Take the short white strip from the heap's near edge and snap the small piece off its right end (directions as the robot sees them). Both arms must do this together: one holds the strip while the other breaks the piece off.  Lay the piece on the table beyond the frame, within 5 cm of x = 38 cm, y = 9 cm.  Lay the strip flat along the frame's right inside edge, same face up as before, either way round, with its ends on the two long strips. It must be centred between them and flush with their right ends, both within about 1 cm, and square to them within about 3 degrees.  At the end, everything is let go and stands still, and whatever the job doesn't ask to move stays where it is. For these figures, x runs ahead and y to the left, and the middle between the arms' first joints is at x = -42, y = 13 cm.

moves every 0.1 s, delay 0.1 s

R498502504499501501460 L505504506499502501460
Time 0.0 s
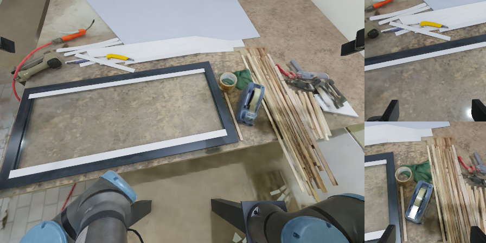C565 R590555318499587549600501501088 L405554319498587549600502500087

R496504508499503501460 L509508513499505502460
R490510520497506502460 L521519528497510503460
R486514528496509503472 L528527538496514504465
R480521540493512505487 L539536550494518506481
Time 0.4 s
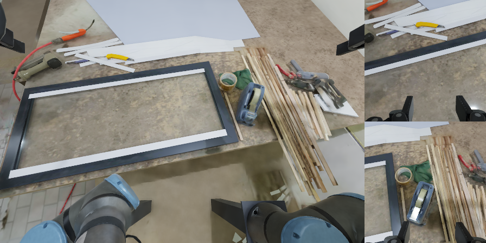C565 R588557322500588547600502496053 L409558325500588548600505492051

R478523545493514506500 L541538555495519506489
R474527551492516507500 L544541558494519506500
R472529553492517507500 L543540558495519506500
R471530556491518507500 L543541558494520507500
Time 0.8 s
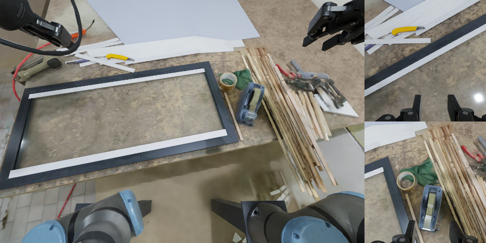C565 R580566338501592538597509478045 L424572344504591541594510469036

R471530557491518507500 L543541558495520507500
R471530557491518507500 L543541558495520507500
R471531556491517507500 L543542558495519507500
R472532556491517507500 L543543557494520507500
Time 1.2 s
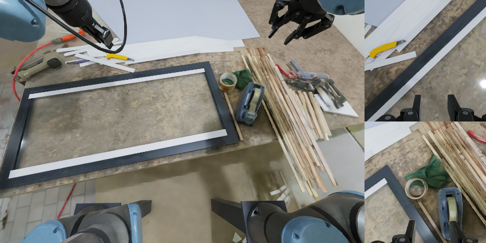C565 R569577358500596528589513456045 L439587365505594534583515446036

R472532556491518507500 L542544557494520507500
R473532555491518507500 L542545556494520506500
R472532555491518507500 L541545556495519506500
R473533555491518507500 L541546555495519506500
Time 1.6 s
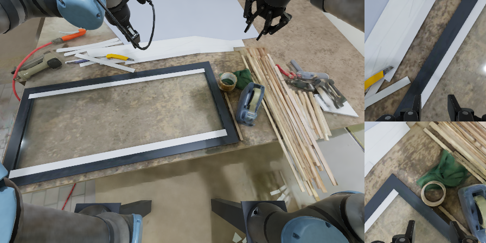C565 R559588378496598517576514436045 L454603386504597526565517426036

R472534555491518507500 L541548554495520507500
R473535555490518507500 L541550554494519507500
R472535555490518507500 L540551553494519507500
R473536554491518507500 L538553551495516506500
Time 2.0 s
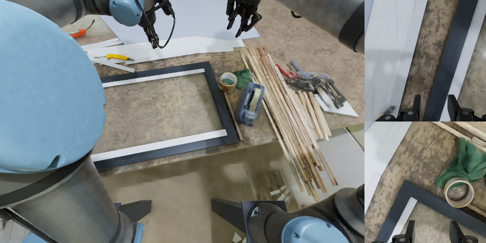C565 R549600398490599507558511420045 L469620405501598518545516412036

R474536552491518507500 L537553549496515505500
R476535548492516507500 L533552544497512504500
R478533545492515506500 L530549540497511503500
R481532538493513505500 L524547532497507502500
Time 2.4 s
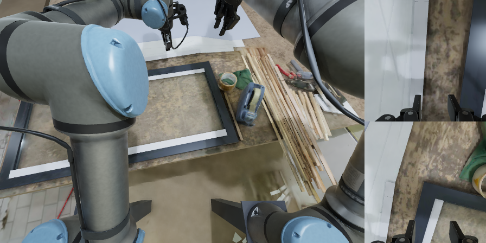C565 R539612416482598499539506408045 L481638422498599514527514405036

R484529534493512505500 L521543527498505501500
R488524525495510504500 L515535519
R491520520496508503500 L512529515
R495514511498505501500 L507518508
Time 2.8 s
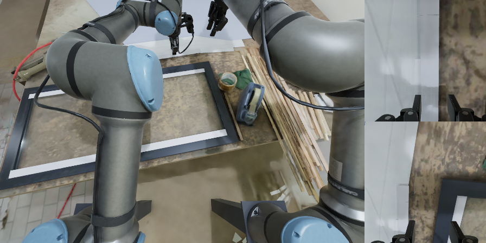C565 R533621428476597495525501403045 L488652432498599512522512403036

R497509508499503501500 L505512505
R499504503 L502505501
R500502502 L501503501
hold
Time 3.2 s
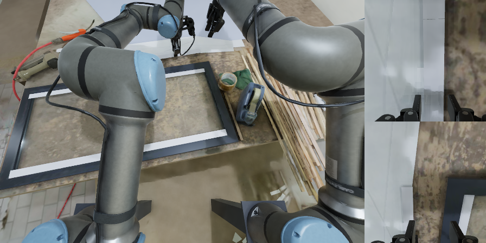C565 R532624430475597495522500402045 L490656433498599512522512403036

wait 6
L501501500
L501502500
L501503501
L501503501
L501503501
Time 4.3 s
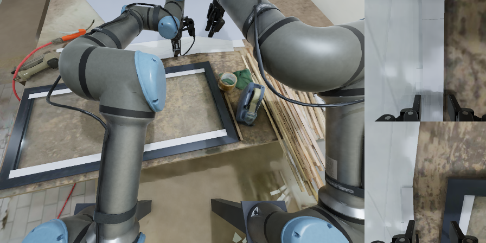C565 R532624430475597495522500402045 L490657433498599512521512403036

L501502501
L501503501
hold
L500501501
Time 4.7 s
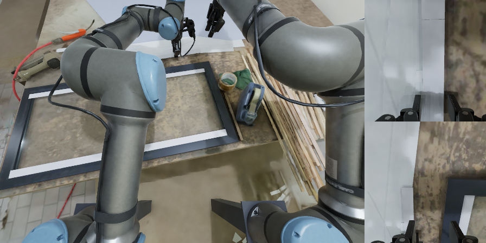C565 R532624430475597495522500402045 L490658433498599512521512403036

L500501501
L500502501
L500503500
L500502500
L500503500
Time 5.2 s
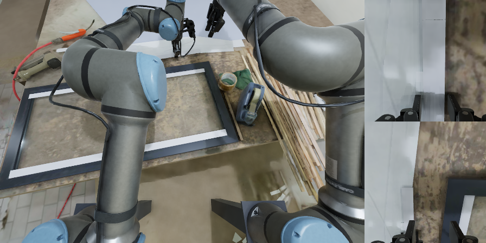C565 R532624430475597495522500402045 L490659434498599512521512403036

L500503500
L500503500
L500503500
L500504500
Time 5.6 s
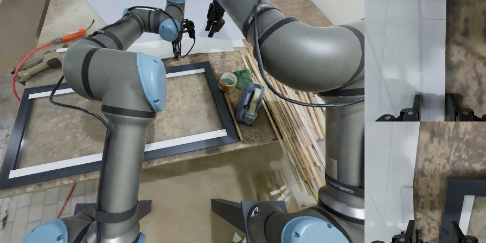C565 R532624430475597495522500402045 L490659434498599512521512403036

L500504500
L500500500
hold
hold
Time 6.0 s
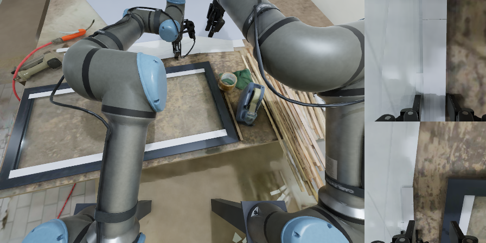C565 R532624430475597495522500402045 L490660434498599512521512403036

hold
L500500500500500500464
L500500501500500500464
L500500500500500500464
